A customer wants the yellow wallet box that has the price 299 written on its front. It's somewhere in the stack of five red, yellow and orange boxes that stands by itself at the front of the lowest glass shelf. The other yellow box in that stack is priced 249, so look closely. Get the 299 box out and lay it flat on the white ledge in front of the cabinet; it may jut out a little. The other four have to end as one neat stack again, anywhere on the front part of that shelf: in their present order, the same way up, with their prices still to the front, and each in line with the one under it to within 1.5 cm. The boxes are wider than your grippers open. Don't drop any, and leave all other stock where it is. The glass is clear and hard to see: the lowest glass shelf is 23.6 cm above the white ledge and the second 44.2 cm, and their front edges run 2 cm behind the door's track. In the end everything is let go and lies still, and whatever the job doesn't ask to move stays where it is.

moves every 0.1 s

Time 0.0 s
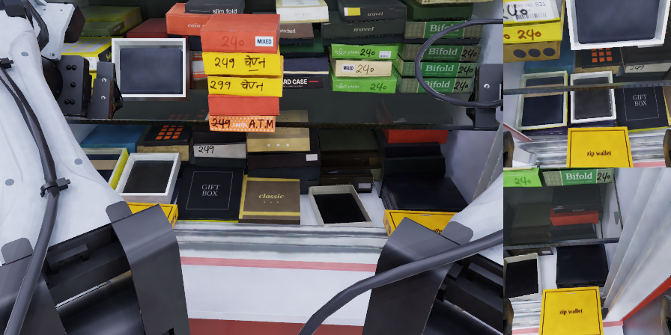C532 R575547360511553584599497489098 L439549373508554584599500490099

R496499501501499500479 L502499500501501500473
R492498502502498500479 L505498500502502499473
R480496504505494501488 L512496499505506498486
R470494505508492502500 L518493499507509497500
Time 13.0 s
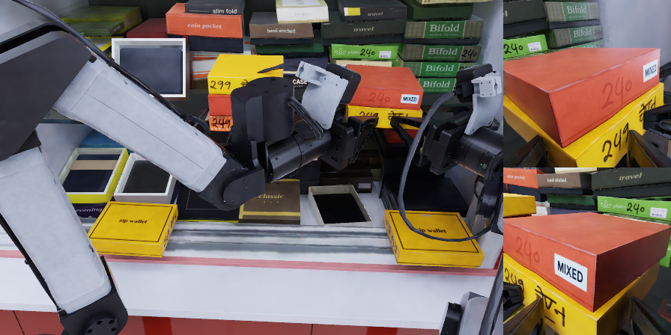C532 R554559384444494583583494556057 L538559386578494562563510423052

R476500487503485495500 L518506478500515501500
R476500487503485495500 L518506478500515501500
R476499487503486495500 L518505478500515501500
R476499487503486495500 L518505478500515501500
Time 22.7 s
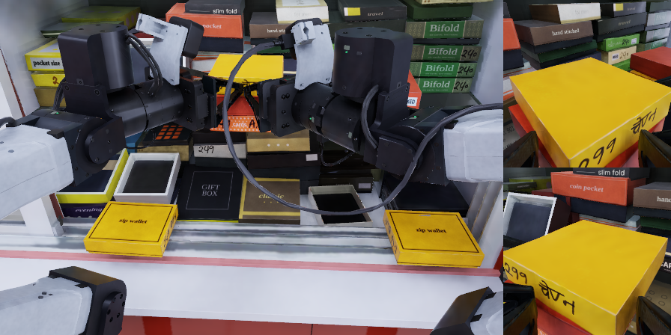C532 R501548385447506585585499553066 L486548387567504574574500433066

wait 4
R494498498500497501500 L507502498499504500500
R488497496500493503500 L513503495498508500500
R484498494500491503495 L515504493498509500495
R481499492500489502495 L515502490498510500495
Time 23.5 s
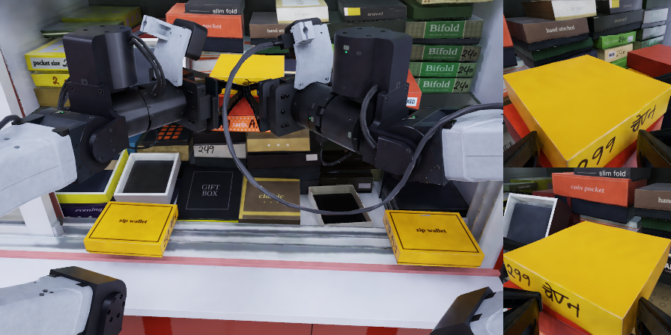C532 R501548385447506584585499553063 L487549388569505573573500431063

R483499492499490502495 L514501488499510500495
R483499491499490501495 L513502488498510500495
R483495490499490501495 L513496487499510500495
R482490490499490501495 L513490486499510500495
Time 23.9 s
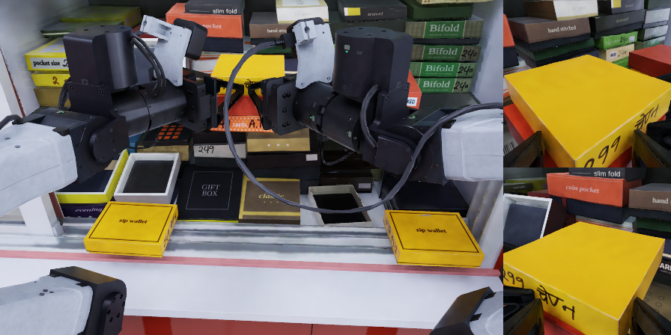C532 R501548386448506585585499552058 L487549388568505573573500432058

R483485488499490501495 L513486485499510500495
R483479486500490501495 L512482484499509500495
R483474484501490503500 L512477481501510499500
R483471481502490504500 L511474480502510498500
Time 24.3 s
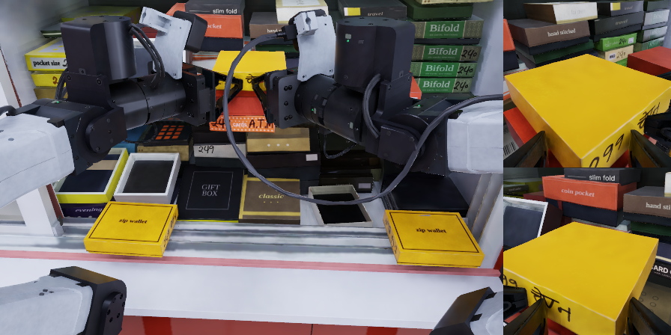C532 R502546386450507586586498550053 L487546388568506573573499432054

R481475482502490504500 L511478481502509498500
R481481484502490503500 L511483483502509499500
R481485486501489503500 L511488485501509499500
R481488487501489503500 L511489486501509499500
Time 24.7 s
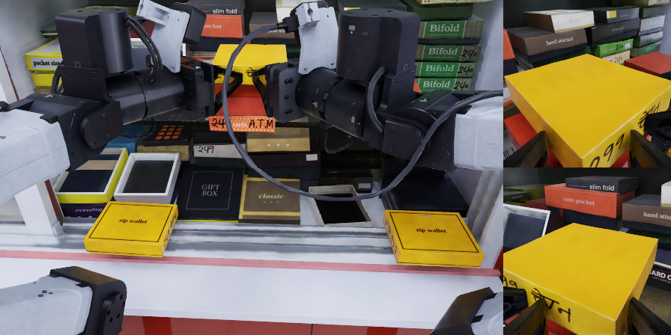C532 R502543385450506587587499550053 L487544386568506573573500431053

R481487487501489503500 L511489486501509499500
R481486487501489503500 L511488486501509499500
R481487488501489503500 L510489487501508499500
R481490488501489502500 L511492487501508499500
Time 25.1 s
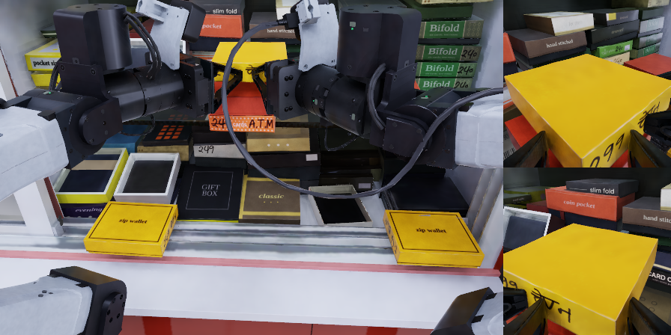C532 R502542385450505587587499550053 L487543386568506573573500431053

R481491488501489502500 L511493487501508499500
R481491488501489502500 L511493487501508499500
R481491488501489502500 L510493487501509499500
R481491488501489502500 L510493487501509499500
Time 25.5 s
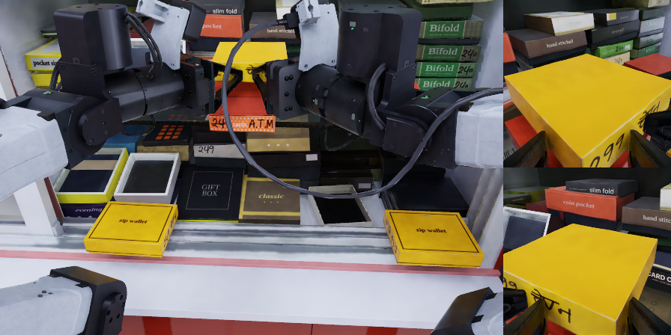C532 R502542385450505587587499550053 L487543386568506573573500432053

R482496485499489501500 L508495486500505499500
R484502481497489500500 L505497484499502499500
R487502472495491500500 L502498476497499500500
R490503465493493499500 L499501471495498502500
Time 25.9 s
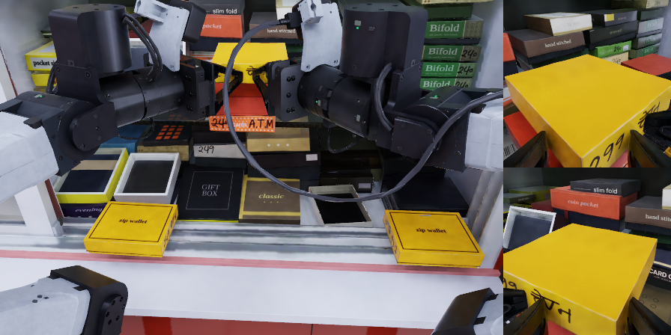C532 R503542381449507586586499551053 L487542382567506574574500433053

R493507457491495497500 L494504467492494504500
R496509453489496495500 L488507466490491506500
R496510460490497494500 L486508475490489506500
R497512460488497493500 L486510476490488508500
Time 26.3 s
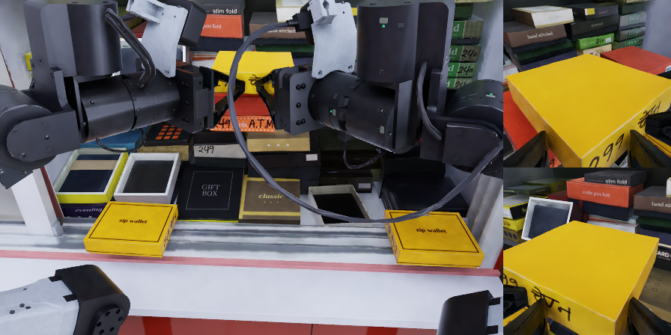C532 R504541367449513585586501551053 L488541369566512574574498433053

R499511459487498493500 L486513476489487510500
R500510458487497494500 L486512476489486510500
R497510459486496496500 L489512475488489509500
R495515463484496496500 L496514476487491508500
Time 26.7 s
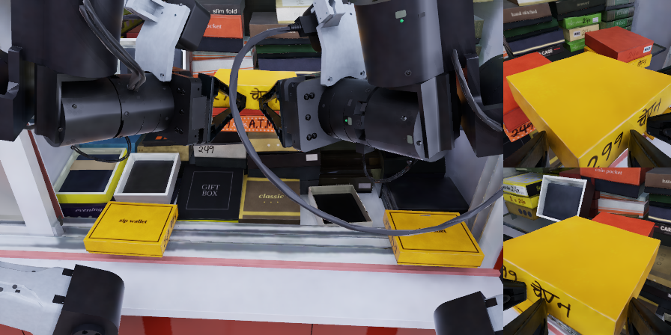C532 R504542355448524582585502553053 L489542356566524572574496433053

R495516473486497496500 L498515484489492506500
R494527478486497495495 L500526488491493506500
R491538479487496496495 L502537488491495506500
R489543477486495496500 L506543484490497507500
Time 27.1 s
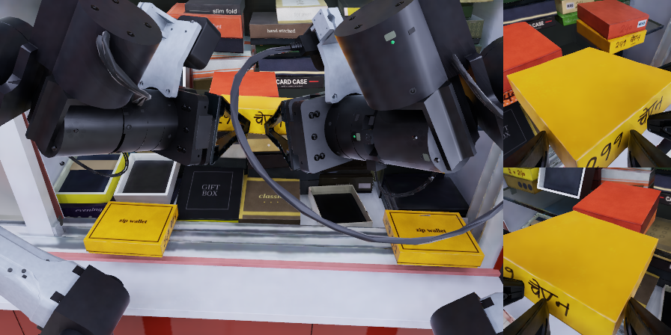C532 R506548349450535579585502552051 L490548351563534570576493435053

R489536482489495498500 L506535488493497506500
R487537483489494500500 L511536487492500505500
R484538482488492502500 L515537485490502502500
R483536481487491504500 L518536483489504500500
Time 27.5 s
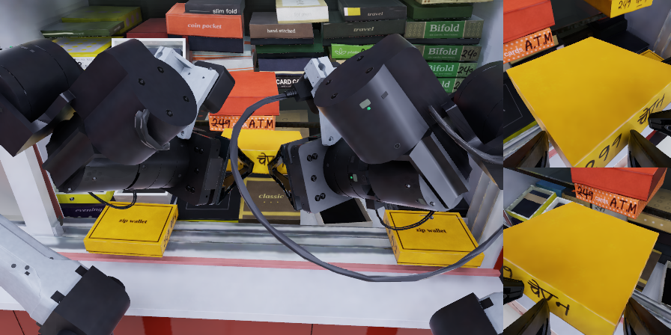C532 R507558347453542577585501552050 L490558348560542568577495436053

R480537483487491507500 L519538484488504498495
R478537485488492510500 L520538487488503495495
R476528487490492511500 L519528489489502492500
R474524489491493514500 L520525491490501490500
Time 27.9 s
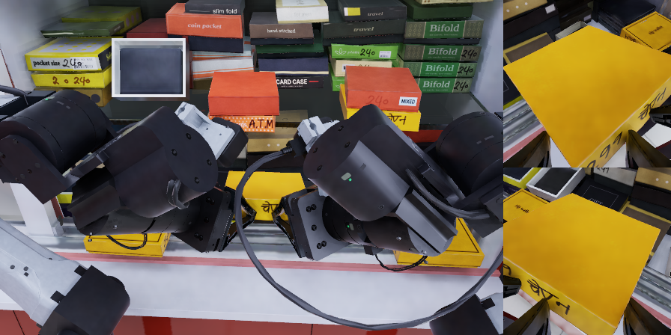C532 R508574344454551573584499554050 L491574346557552563576497435050

R474522491492495516500 L521523491491500488500
R474521492492495516500 L522522492492500487500
R474522490493495516500 L523523491492500487500
R474520489493495517500 L524522490492499486500
